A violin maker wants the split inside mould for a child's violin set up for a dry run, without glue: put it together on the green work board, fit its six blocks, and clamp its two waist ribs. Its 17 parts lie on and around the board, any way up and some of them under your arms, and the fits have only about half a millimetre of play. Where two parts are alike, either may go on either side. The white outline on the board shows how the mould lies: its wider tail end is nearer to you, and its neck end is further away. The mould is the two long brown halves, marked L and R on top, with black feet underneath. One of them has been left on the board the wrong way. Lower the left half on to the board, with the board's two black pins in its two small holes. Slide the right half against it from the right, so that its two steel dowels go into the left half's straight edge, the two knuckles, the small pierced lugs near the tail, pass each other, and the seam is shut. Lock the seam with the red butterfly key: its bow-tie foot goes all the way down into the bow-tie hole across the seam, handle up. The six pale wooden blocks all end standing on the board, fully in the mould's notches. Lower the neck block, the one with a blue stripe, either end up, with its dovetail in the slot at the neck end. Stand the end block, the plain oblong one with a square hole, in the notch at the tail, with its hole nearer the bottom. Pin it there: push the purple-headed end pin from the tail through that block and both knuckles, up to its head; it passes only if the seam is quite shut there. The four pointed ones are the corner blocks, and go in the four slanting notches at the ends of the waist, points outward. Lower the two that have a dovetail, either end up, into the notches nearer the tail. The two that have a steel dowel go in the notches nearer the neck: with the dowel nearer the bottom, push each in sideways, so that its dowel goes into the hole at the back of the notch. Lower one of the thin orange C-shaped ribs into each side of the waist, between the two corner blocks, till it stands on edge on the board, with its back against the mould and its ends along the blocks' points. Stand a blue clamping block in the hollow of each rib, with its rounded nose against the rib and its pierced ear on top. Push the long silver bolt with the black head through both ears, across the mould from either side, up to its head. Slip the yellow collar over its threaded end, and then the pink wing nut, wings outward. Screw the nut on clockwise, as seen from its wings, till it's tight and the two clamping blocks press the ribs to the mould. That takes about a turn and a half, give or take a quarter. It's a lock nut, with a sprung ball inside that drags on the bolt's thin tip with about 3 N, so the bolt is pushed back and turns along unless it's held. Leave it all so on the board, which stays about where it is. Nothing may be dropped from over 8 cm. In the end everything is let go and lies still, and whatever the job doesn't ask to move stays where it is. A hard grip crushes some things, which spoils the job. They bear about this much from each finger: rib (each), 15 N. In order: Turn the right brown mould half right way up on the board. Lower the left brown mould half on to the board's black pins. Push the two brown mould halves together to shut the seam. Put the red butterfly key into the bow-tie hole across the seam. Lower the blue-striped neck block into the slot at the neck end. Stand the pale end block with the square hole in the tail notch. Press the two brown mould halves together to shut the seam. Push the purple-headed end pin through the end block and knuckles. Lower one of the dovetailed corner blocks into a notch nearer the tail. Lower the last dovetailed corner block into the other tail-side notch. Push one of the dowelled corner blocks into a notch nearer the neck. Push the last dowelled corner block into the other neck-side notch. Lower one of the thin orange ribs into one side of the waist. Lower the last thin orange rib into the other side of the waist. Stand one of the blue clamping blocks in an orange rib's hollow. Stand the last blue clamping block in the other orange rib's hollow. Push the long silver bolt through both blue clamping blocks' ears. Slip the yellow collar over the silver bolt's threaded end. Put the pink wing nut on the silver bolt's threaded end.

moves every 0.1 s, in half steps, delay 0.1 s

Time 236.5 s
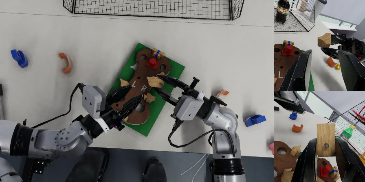C577 R507664297415499553547452574021e547669227 L497659289576511564561453436034e417649262

R508502500 L511496510498506509500
R506500501 L512498509498506509500
R506500501 L512498509498506509500
R506500501 L511498510497506507500
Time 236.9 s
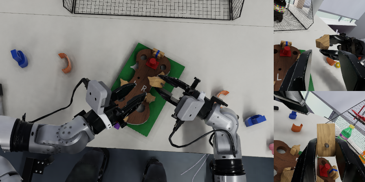C577 R508664297416499553547452574021e547669227 L500659290578515560560456433034e418647263

L506498507497504505500
L501500506
L499498506
L499498506
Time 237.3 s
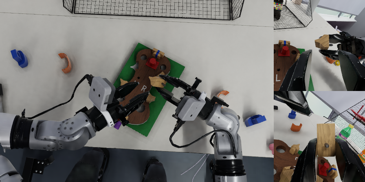C577 R509664297416499554547451573021e547668226 L501659290579518558559456433034e419645264

L499498506
L499496504
L499498502
hold
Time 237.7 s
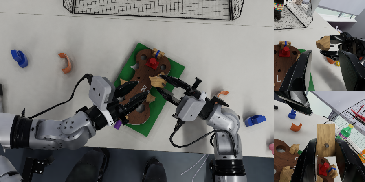C577 R509664297416499554548451573021e547668226 L501659291579518558560456433034e419645264

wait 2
L511502512
L521504520
L523506521500500498500
L519506518
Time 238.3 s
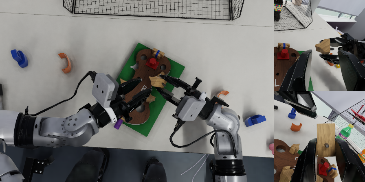C577 R509664297416499554548451573021e547668226 L503659293579518558559456432034e421646265

L518504514
L517504512
L515504511
L510504508
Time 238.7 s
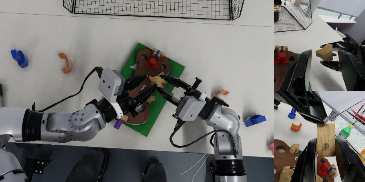C577 R509664297416499554548451573022e547668226 L506660295579517558559456433034e424647267

L510502508
L512502507
L514504507e511516504
L509504504500500500477e508516500
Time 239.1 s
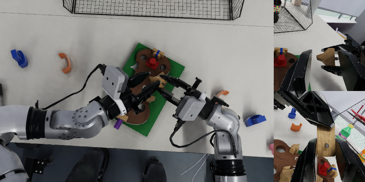C577 R509664297416499554548451573022e547668226 L508660297579518558559455433034e425648268

L505498503502500500477
L500492502504500499486
L501494504504498499489
L501494504502498500489
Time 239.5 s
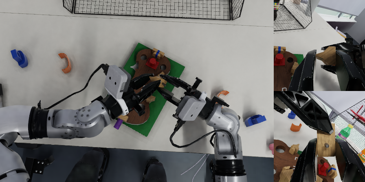C577 R509664297416499554548451573022e547668226 L509661297580518558559455433023e426650268

L499494502502498500489
L499496502
L500494502
L500496502
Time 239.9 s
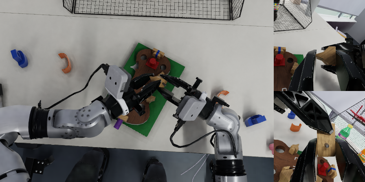C577 R509664297416499554548451573022e547668226 L509661297580518558559455433023e426650268

L500496502
L500496502
L500496500
L500496500
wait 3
R498502500500500500514
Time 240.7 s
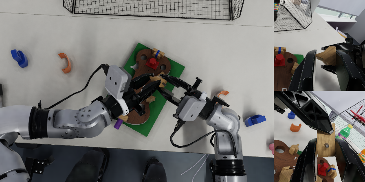C577 R509664297416499554548451573022e547668226 L509661297579518558559455433023e426650268

R498502500500500500513
R498502500500498500510
L501506498
L501506498
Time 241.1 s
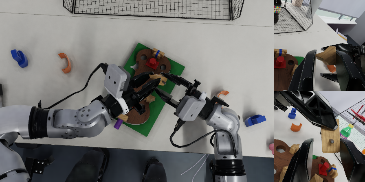C577 R509665297416499554548452574034e547668226 L508660297579517559560455434023e426650268

R498496499 L501506498
R498496500 L500506498
R514496491 L500506498
R528496481 L500504498
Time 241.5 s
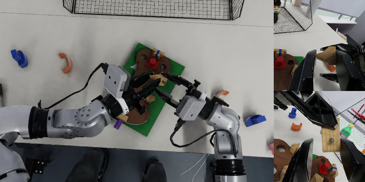C577 R509665297416500554547452574034e547668226 L509660297579517559559455433023e426650268

R543496474 L500504500
R547496473
R556496475491514504526 L489514513494490510490
R564494477483528506526 L479528525490480521490
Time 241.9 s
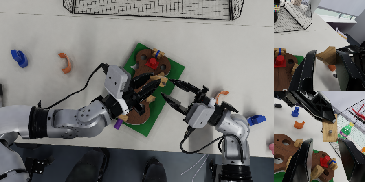C577 R515666293415501553546452574039e549667222 L508660297579518559560456433023e426649268

R569490480478536509515 L472540531484474530490
R568486482478538509500 L468546532483472533490
R570486484478538509500 L468548532481474533490e514508505
R572486481476538510500 L468548532483474533490e517512504
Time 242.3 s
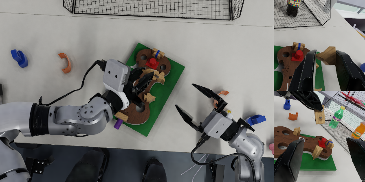C577 R526667288427508568561464570059e554663211 L504666303565534568576462447023e428648269

R572486481476538510500 L469540534484472530490
R572488481476538510500 L467536534485472532490
R572488481477540507500 L467538534483472533490
R574488481477540507500 L465542535483472533490e530516507
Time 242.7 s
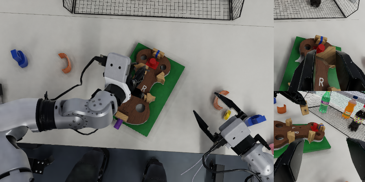C577 R539667283445518581579479558059e557656200 L498673310542553574591475465023e433649271

R574486481477540505500 L466544532483472531490e536528504
R576486480477538507500 L465538535484472530490
R576488480477538505500e500470473 L465538535485472532490
R576488480477540505500 L468542532485472532490
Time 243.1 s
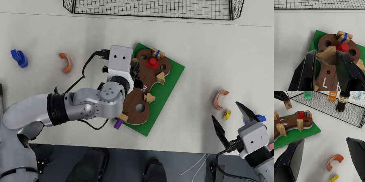C577 R550667279462530587590490542059e557649194 L493681315519566573598491483023e439652272

R552490486484528504500 L478528521490480521490
R548492487486524503500 L489532513494488512490
R548492487486524503500 L499536506497496507490e518534490
R552496484484526502500 L505542505e521542485
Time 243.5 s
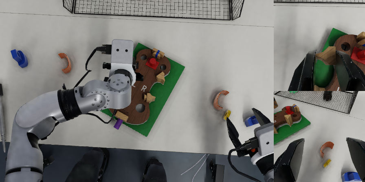C577 R558666276474538589595496530059e557646192 L491687318506571570600499493023e444654272

R539494489490518500500 L502522508
R533494490492516500500 L496502511
R533496490492516500500
R533498490490516500500
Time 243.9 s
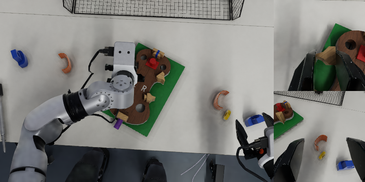C577 R562666275480543588597498522059e557644191 L491690319505571570600500493023e446658270

R531496491492514502500 L503500497e508518492
R531496491492514502500 L503500497e510520489
R531498491492514502500
R529498491492514500500 L499494504
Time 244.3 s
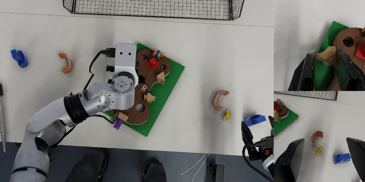C577 R566666273486547587599501516059e557643191 L492690318506571570600500493023e447661269

R523496493494510499500
R518496496498506499500
R514496497
R512496497
